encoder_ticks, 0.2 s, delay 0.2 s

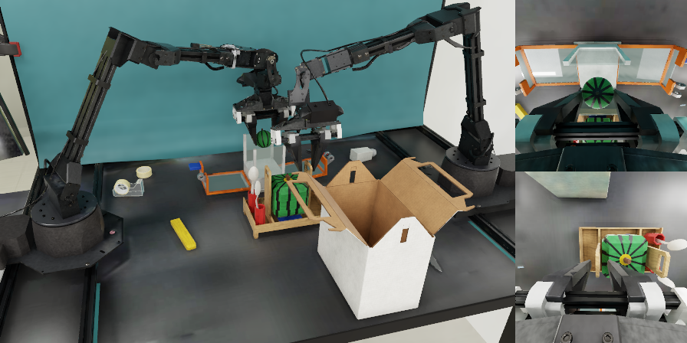R joints -12 17 3 19 75 -108, 18 -47 137, -32 0 -95, -1 100 0, 24. L joints 23 31 -19 0 77 -70, 201 4 129, 1 -1 -100, 5 -100 1, 44. Camera -811 277 627, 84 -21 -49, -24 -97 0
1913,2236,2079,2261,2905,824,24,2311,2403,1830,2049,2926,1255,44

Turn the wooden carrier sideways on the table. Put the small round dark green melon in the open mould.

1857,2122,2141,2290,2946,807,26,2310,2441,1880,2051,2850,1252,33
